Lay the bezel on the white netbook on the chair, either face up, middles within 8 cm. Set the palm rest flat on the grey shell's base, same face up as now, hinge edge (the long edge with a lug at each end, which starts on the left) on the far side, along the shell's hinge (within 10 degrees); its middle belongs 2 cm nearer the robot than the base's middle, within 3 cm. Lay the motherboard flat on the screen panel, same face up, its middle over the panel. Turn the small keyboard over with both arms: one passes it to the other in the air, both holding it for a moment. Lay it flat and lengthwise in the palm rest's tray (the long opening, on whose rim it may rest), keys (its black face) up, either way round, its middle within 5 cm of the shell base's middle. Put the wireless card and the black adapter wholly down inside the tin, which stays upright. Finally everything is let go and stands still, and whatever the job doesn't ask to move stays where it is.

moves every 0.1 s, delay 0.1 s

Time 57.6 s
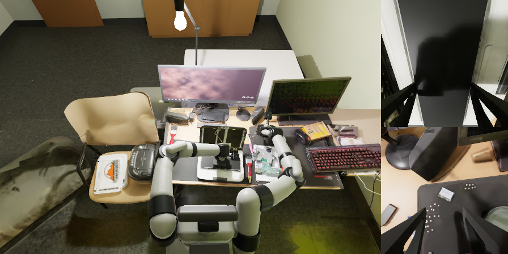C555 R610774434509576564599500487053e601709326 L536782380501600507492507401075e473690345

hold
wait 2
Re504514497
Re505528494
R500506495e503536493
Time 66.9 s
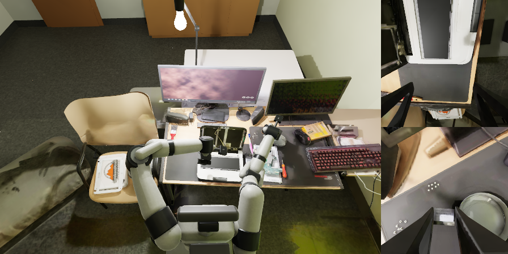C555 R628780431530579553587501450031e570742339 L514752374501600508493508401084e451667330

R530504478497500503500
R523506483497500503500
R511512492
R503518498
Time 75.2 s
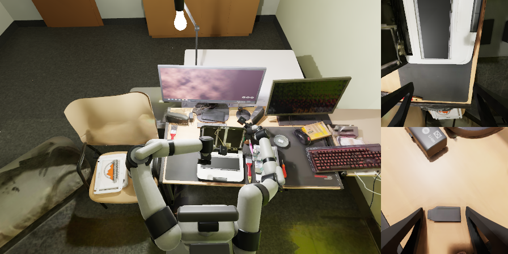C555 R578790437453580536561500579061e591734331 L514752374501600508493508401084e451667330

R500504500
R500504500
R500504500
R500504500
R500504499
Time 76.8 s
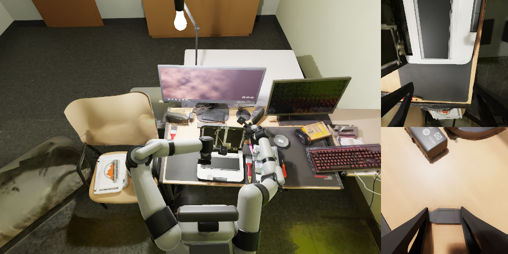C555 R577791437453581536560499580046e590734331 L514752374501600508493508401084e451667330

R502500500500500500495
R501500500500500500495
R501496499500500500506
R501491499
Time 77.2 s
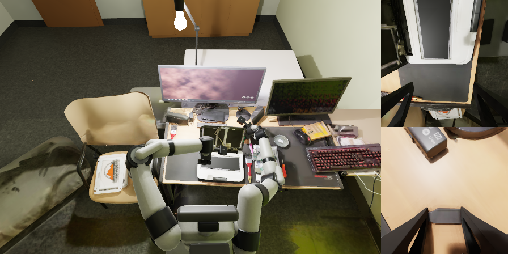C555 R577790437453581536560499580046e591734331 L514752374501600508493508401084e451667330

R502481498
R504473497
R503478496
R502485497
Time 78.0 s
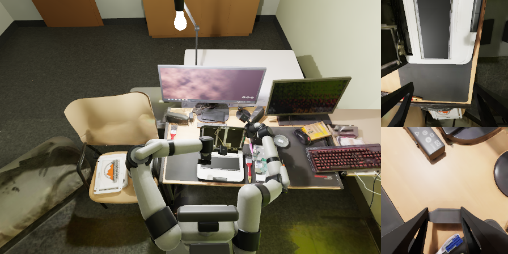C555 R580783436455581537561498579046e594731329 L514752374501600508493508401084e451667330

R496497500
R496496500
R497497500
R498498500
R499498500
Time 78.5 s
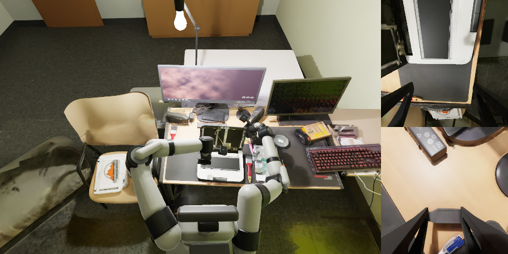C555 R579782436454581536560499580046e594731329 L514752374501600508493508401084e451667330

hold
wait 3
R505500499500501499500
R511500497500502499500
R525500493500504498500
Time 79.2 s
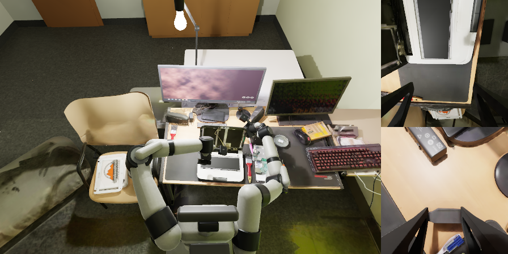C555 R580781435454581536561499580046e595731328 L514752374501600508493508401084e451667330

R537499490500507498500
R547501487500508497500
R549502486500508496500
R550501486501508496500
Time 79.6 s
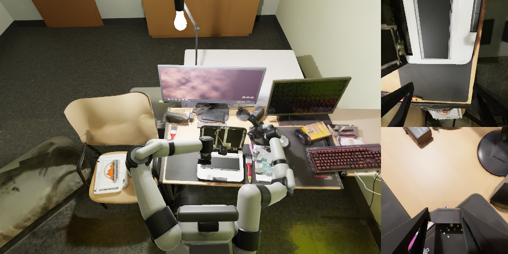C555 R594780432459582540567498574046e600730324 L514752374501600508493508401084e451667330

R549500487501508496500
R548501487501508496500
R547500487501508496500
R549502486501508496500
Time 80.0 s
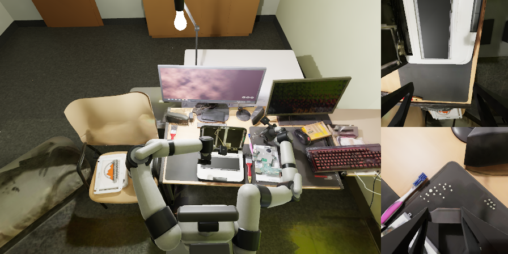C555 R615778426468583545575493566046e605728319 L514752374501600508493508401084e451667330

R548502486501508496500
R546501487501508497500e506491495
R544500488501507497500e505490497
R539501490501506496500
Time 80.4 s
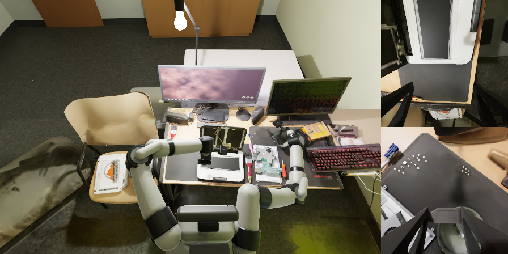C555 R633779421475584548581491557046e607726317 L514752374501600508493508401084e451667330

R530500494501504496500
R518508498501503497500
R510516500
R501518502
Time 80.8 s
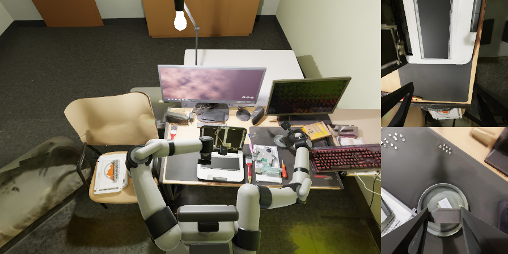C555 R642781419480584550584488554046e608725317 L514752374501600508493508401084e451667330

R500515501
R502508501
R503506500
R502503501
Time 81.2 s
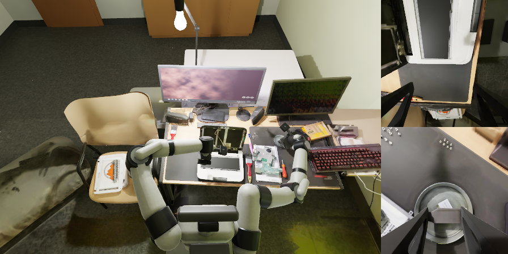C555 R641784419479584550584489554046e607726318 L514752374501600508493508401084e451667330

R502502501
R502502501
R502502501
R501502500
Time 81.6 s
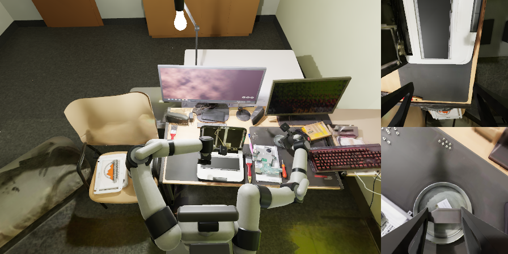C555 R641784420480584550584488553046e606726318 L514752374501600508493508401084e451667330

hold
hold
hold
R501503500
R501507500
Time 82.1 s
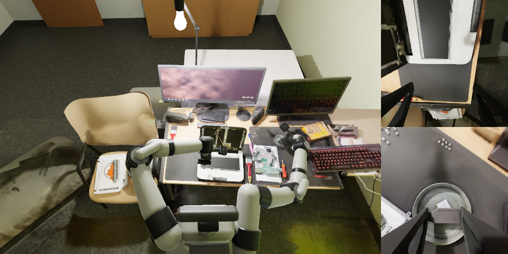C555 R642785420481584551583487554046e606727318 L514752374501600508493508401084e451667330

R500506500500500501514
R498502501500500501507
R498499501
R499498501
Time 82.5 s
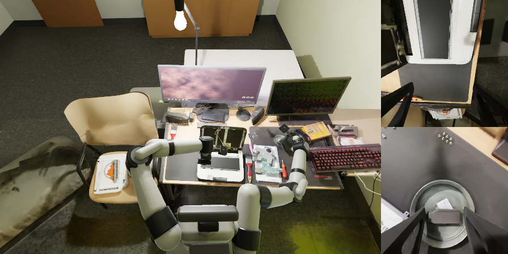C555 R642787419480584550584488554054e606727319 L514752374501600508493508401084e451667330

hold
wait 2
R499493500
R500488500
R501480498
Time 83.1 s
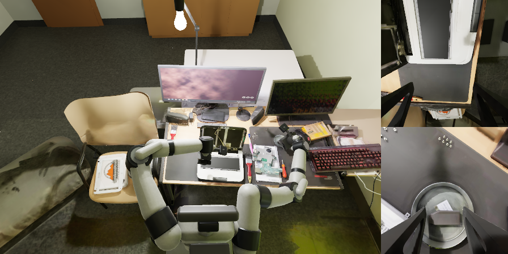C555 R641785420480584551583487554053e606727318 L514752374501600508493508401084e451667330

R502475495
R503465490
R506458485
R509461481
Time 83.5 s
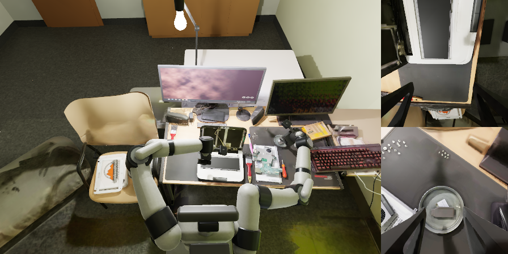C555 R641773419480584551583487554053e610722314 L514752374501600508493508401084e451667330

R508467481
R504481485
R502490489
R499498494
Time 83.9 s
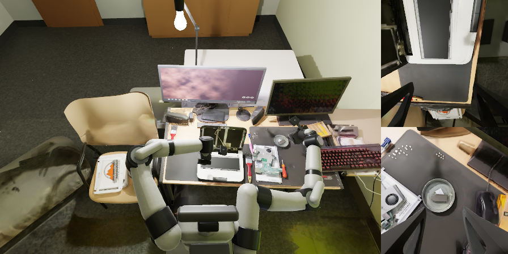C555 R645759413482584551583485553053e615716308 L514752374501600508493508401084e451667330

R497502497
R498503497
R498502497
R498502498
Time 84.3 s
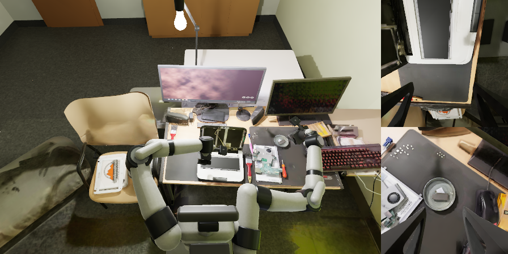C555 R645760412481584551583487554053e615716307 L514752374501600508493508401084e451667330

hold
hold
hold
hold
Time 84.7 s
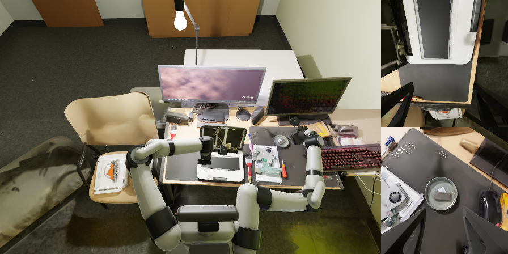C555 R644760412480584550583487554053e615716307 L514752374501600508493508401084e451667330

hold
hold
hold
hold
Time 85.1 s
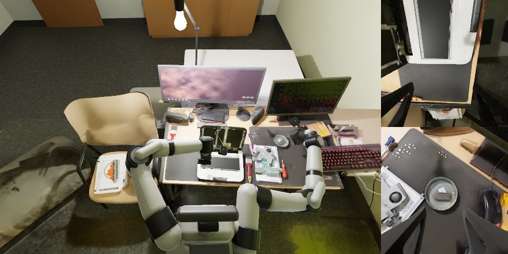C555 R644760412480584550583487554053e615716307 L514752374501600508493508401084e451667330

hold
hold
hold
hold
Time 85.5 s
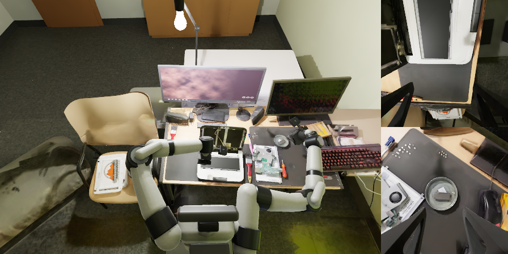C555 R644760412480584550583487554053e615716307 L514752374501600508493508401084e451667330

hold
hold
hold
hold
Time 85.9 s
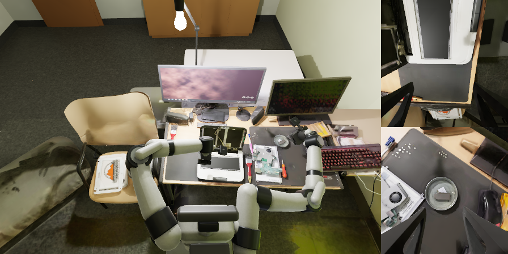C555 R644760412480584550583487554053e615716307 L514752374501600508493508401084e451667330

done
